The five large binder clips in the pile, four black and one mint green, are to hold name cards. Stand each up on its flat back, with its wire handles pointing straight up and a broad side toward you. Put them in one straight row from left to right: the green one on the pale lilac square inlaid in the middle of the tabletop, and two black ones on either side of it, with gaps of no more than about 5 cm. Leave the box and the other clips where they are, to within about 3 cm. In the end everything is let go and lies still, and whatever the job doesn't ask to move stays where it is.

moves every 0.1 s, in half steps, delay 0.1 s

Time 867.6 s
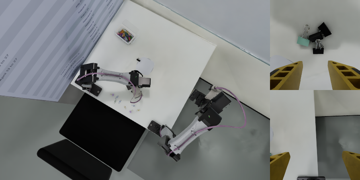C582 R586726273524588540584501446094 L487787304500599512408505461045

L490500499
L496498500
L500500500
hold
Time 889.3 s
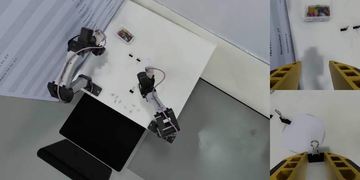C582 R518788323525562574596497471028 L436759355528588539579501439050

R560458567588562483500
R547490551563544488500
R530494538543526498500
R518492531532514502500
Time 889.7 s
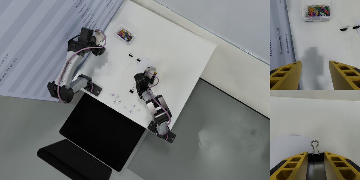C582 R524797329548540578587493451028 L436759355528588539579501439050

R512480528528510504500
R508486521521506504500
R509490515515504502500
R509494511508504502500
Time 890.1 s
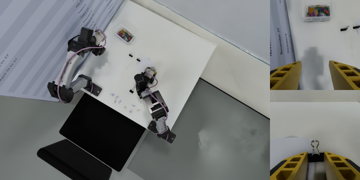C582 R524798331549534580585498448028 L436759355528588539579501439050

R510494508505502501500
R509494507
R509494507
R509494507
R509494507
R509494507
R508494505
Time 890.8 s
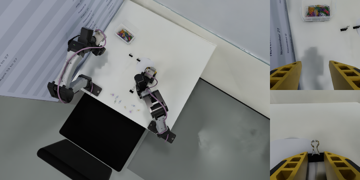C582 R525798332550533580585499447028 L436759355528588539579501439050

R505494504
R502494503
R499494503
R499494503
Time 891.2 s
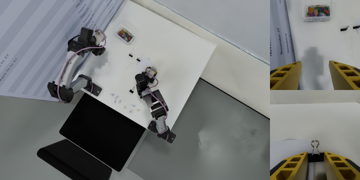C582 R526798332550533580585499447028 L436759355528588539579501439050

R498494501
R498494501
R498494501
R498494501
R498494501
R498494501
R498494501
R498494501503500501522
R498494501503500501522
R498494497502502499514
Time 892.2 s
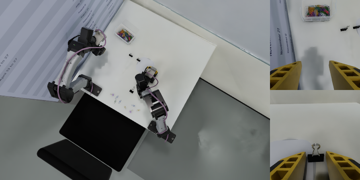C582 R525798332550533580585499447042 L436759355528588539579501439050

R499496491
R496496474495504499500
R496494458489506497500
R485486435478506502500
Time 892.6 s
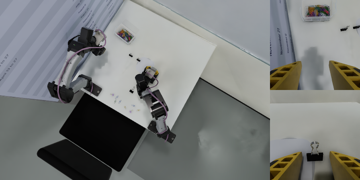C582 R525799330550535579585497447049 L436759355528588539579501439050

R475476419469506507500
R473478419458508516500
R475490419448510522500
R473500419435510527500
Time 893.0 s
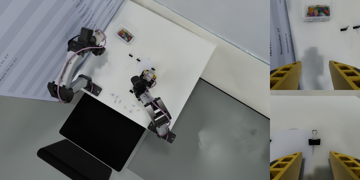C582 R520794322548547574585496448049 L436759355528588539579501439050

R468504410424510533500
R452498391411510541500
R441488377400510550500
R423480367388508562500
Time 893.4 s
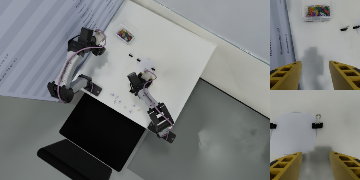C582 R511791314535580550584497446049 L436759355528588539579501439050

R414476358380508569500
R412486364378508568495
R418502370377506566495
R433514384388504555500
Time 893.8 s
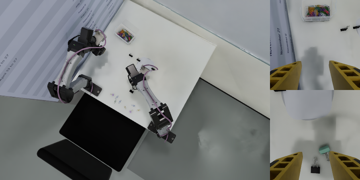C582 R495786305500600506584503446045 L436759355528588539579501439050

R444508401405504547500
R463500426433502533500
R477494446454502520500
R491490461469500511500
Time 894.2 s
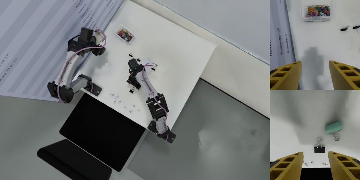C582 R489789297481594473583500444045 L436759355528588539579501439050

R498490473479500503500
R503492477484500500500
R506492478485500498500
R507492477486500496500
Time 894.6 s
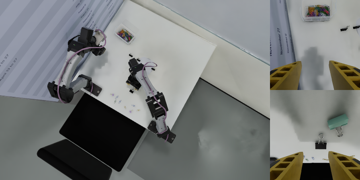C582 R488789297478593470583501444045 L436759355528588539579501439050

R508494479486500496500
R508494479486500496500
R508494482487500498500
R507496484490500499500
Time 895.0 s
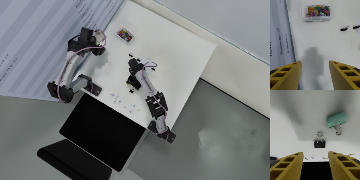C582 R488789296479592467582499443045 L436759355528588539579501439050

R505496488495498499500
R503498493
hold
hold
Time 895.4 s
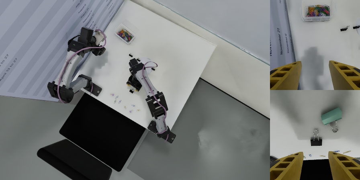C582 R489788294479591464583497444045 L436759355528588539579501439050

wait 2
R495516503503500501500
R491532505507500503500
R490544499
R490554492503500501500
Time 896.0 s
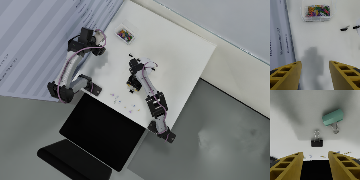C582 R489791294479591465583498444045 L436759355528588539579501439050

R488546488
R487540489
R487534487500502500500
R490528487499502498500
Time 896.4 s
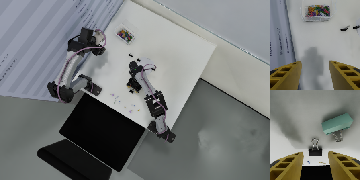C582 R488796292479591465583497445045 L436759355528588539579501439050

R492520491
R493518492
R495514491
R496512493
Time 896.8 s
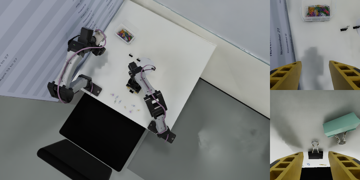C582 R488797292479591465583497445045 L436759355528588539579501439050

R496512493
R496512493
R496510493
R496506498
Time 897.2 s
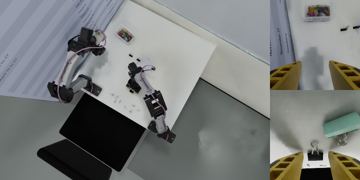C582 R487798291480591464583497444045 L436759355528588539579501439050

hold
hold
hold
hold
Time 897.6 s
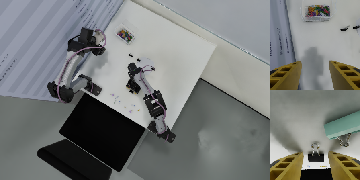C582 R487799291480591465583497444045 L436759355528588539579501439050

R500500500500500500478
R500502500500500500478
R500502500500500500489
hold
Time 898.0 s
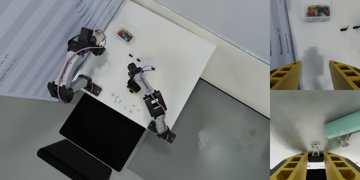C582 R487799291480591465583497444027 L436759355528588539579501439050

R511484507512500488500
R521468516523502477500
R541438538556502457506
R563408560587502444500
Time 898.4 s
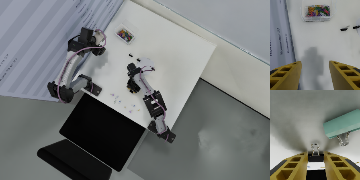C582 R488798291487594469582493444027 L436759355528588539579501439050

R580386580615502434500
R590378598630502432500
R599390604634502432500
R604396608634502432500
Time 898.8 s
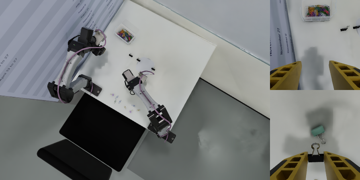C582 R498785296516597520584497446027 L436759355528588539579501439050

R606410612625502440500
R603412615617502447500
R598422614601500459500
R593428610588502469500
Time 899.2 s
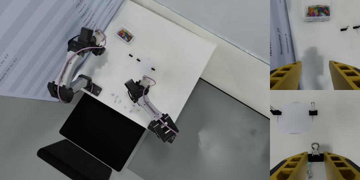C582 R514785305538570560586497449027 L436759355528588539579501439050

R586428605579502476500
R575424600574502479500
R572434590568502481500
R573450580560504480500
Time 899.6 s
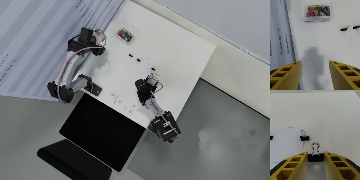C582 R526786314543551575587500450027 L436759355528588539579501439050

R567480565548506483500
R556498555540506488500
R536506541530504496500
R522508529523504500500
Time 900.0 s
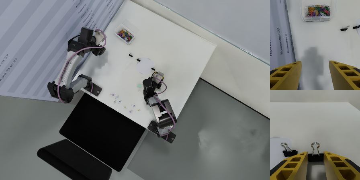C582 R537794321549538578586497449027 L436759355528588539579501439050

R511496522520504502500
R507492517517504501500
R507494512512504500500
R510498508506504499500
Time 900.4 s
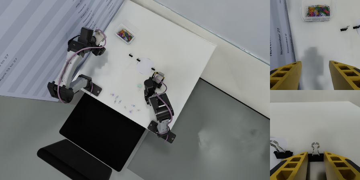C582 R538798323549534580585500448028 L436759355528588539579501439050

R509498507
R510498506
R509498504
R509498504
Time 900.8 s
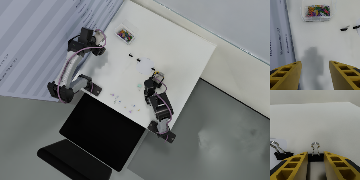C582 R538798323549534581585501448028 L436759355528588539579501439050

R509498504
R509498504
R509498504
R508498502
R507498500
R504498500
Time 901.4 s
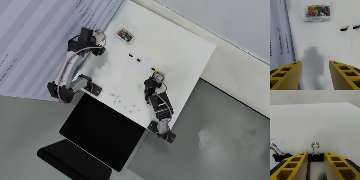C582 R539798324549533580585500447028 L436759355528588539579501439050

R504498500
hold
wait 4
R500498500502500499523 L510506482494518506500
R500498500503500501523 L521514464488536512500
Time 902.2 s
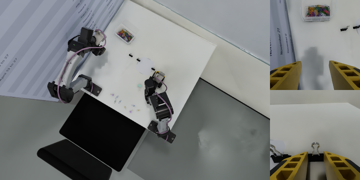C582 R539798324550533580585499447036 L436759355528588539579502439050

R498496497503500501514 L544522437483566522500
R498490492503502501500 L563526418480590528500
R491490477498502501500 L580524408481608535500
R485488463491500501500 L582524407483616538500
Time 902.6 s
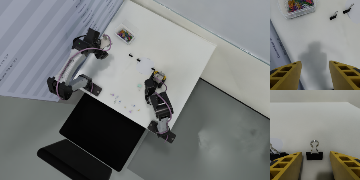C582 R540799323551534579584498446050 L444763346528594520551503414050

R490478429476496503500 L584530406491618543495
R493466406465490507500 L580532411499618545495
R515450396459486517500 L581536413507620547500
R529448397453484526500 L579536418514620547500
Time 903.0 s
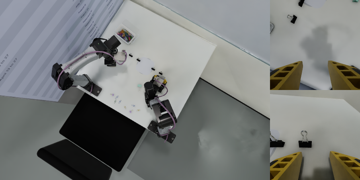C582 R540794313550543575585491448050 L458768334517599503496504400046

R542458391446480530500 L581540422522620545500
R546472382439480531500 L582542423527620542500
R538472375436472533500 L586544426536620537500
R530460375435466536500 L592546427540620532500
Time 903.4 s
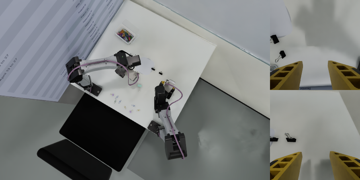C582 R551781298542561567587494451050 L474775320499600508436506424045

R536434381444466538500 L596548427545620525500
R538420384448466538500 L602550425545618517500
R539424400458472532500 L590544433542604512500
R535430419467476527500 L578540440537588508500
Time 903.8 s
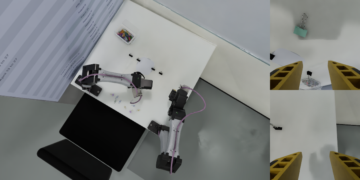C582 R568764280530582549589496454050 L492785305501595531402506483045

R522452447479480519500 L554526461526562505500
R511464472490486515500 L534518475519542505500
R497474490499488510500 L518508487512524505500
R492476502506492506500 L508504493508514505500
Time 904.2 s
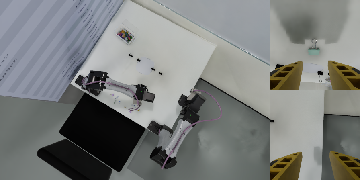C582 R575759273523589539590497456050 L500789299509592538401506509045

R492476510509492504500 L502504496506510506500
R491478512510494501500 L498504497506508506500
R491478512512494500500 L498504497506506506500
R491478512512494500500 L496504498506506506500
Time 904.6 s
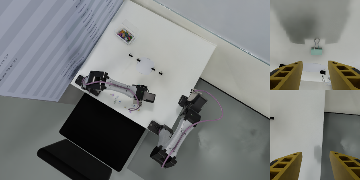C582 R575759272522590539590497456050 L501789299510592539401507511045

R492478514512494500500 L495504496505506509500
R491478512513494502500 L493504497505504509500
R493478511512496500500 L493504497504504507500
R494480510509498499500 L491502501504502507500
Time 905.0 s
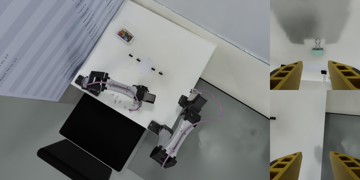C582 R574758273520589540591499458050 L501789298510591539401506512045

R497488507506498499500 L492498502
R500494504 L495498503
hold
hold
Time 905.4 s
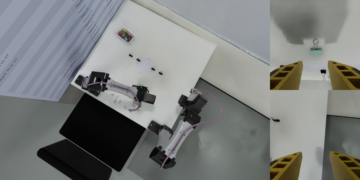C582 R574756274520588544591500459050 L500789299508591541401503513045

hold
hold
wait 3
L508514505498500497500
L512530509499500494500
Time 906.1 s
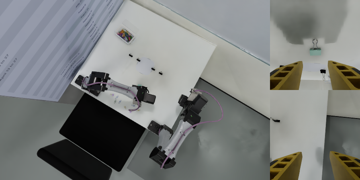C582 R574756274520588544591500459050 L500789299508591541401503513045

L511542514499500494500
L506552518
L502548522499498498500
L503540524
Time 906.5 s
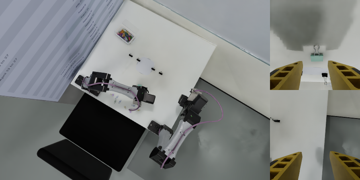C582 R574756274520588544591500459050 L501795300509591541401503515045

L501532521500496500500
L497528518
L496522514
L495516512
